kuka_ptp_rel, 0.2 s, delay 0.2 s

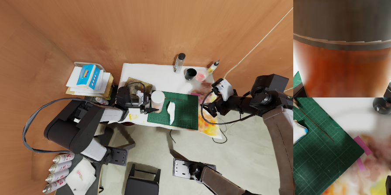R joints -20 89 71 -56 -31 -61, 336 -256 159, 39 42 -82, 72 -69 -1, 97. L joints -14 109 31 58 68 17, 302 -1 99, 13 -98 -14, -99 -14 3, 62. Camera 133 -13 643, 34 12 -93, 15 -99 -7

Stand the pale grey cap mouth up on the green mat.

R: PTP_REL {A1 1.66, A2 -5.99, A3 -9.39, A4 11.04, A5 -4.11, A6 -5.00}
R: GRIP(97.9)
L: PTP_REL {A1 0.30, A2 -8.91, A3 4.62, A4 -26.02, A5 -1.44, A6 0.23}
L: GRIP(21.4)
